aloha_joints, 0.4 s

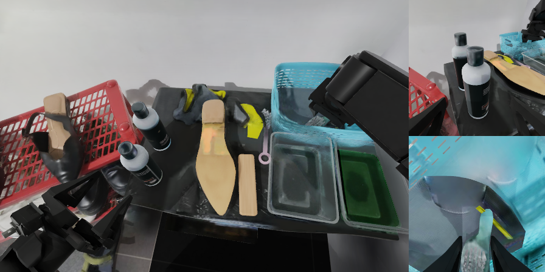R joints -64 4 67 -30 -87 -60 52, 617 -156 24, 14 -7 -99, -63 -78 -3, 34. L joints -18 -27 11 109 30 -26 -14, 362 276 122, 89 -41 -18, -42 -91 -2, 81. Camera 310 66 480, 44 13 -89, 14 -99 -8
[-0.313, -0.471, 0.195, 1.895, 0.521, -0.460, -0.245, 0.81, -1.110, 0.066, 1.174, -0.528, -1.511, -1.050, 0.901, 0.34]

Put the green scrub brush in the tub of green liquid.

[-0.313, -0.471, 0.195, 1.895, 0.521, -0.460, -0.245, 0.82, -1.172, 0.074, 1.000, -0.717, -1.300, -0.892, 0.971, 0.00]
